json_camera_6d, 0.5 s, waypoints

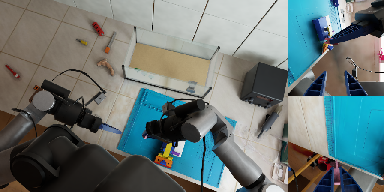R 5 153 941, -57 24 79, 79 43 44, 9. L -100 133 908, 87 41 26, 28 2 -96, 28. Camera 1055, 0 -27 -96
{"right": {"position": [0.005, 0.153, 0.941], "rotation": [0.237, -0.869, 0.434, 0.789, 0.433, 0.435], "gripper": 0.009}, "left": {"position": [-0.100, 0.133, 0.908], "rotation": [0.402, -0.910, 0.099, 0.276, 0.017, -0.961], "gripper": 0.028}}

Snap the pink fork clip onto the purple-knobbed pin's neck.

{"right": {"position": [0.049, 0.199, 0.934], "rotation": [0.280, -0.794, 0.539, 0.934, 0.356, 0.039], "gripper": 0.000}, "left": {"position": [-0.100, 0.133, 0.908], "rotation": [0.401, -0.910, 0.101, 0.276, 0.015, -0.961], "gripper": 0.028}}
